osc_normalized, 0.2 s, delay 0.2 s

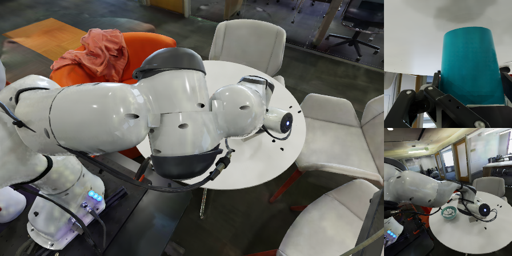R 620 -267 86, 49 67 -56, -81 58 -2, 80. Camera -67 -420 756, 58 29 -76, 45 -89 0

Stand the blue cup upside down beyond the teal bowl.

[-0.039, -0.032, -0.004, -0.029, 0.015, 0.021, -0.79]
